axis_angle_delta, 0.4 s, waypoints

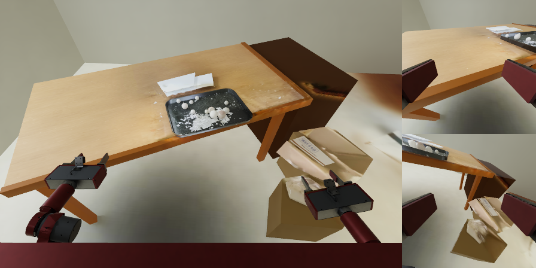R 426 -422 83, 93 0 -36, 10 -96 27, 92. L 506 419 97, 94 -1 -35, 0 -100 1, 92. Base. Head 0 50. Camera 96 -1 718, 65 0 -76, 0 -100 0

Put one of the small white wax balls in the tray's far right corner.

right position: 0.0 0.0 0.0; gripper: 9.1
base: 1.9 -0.2 0.5
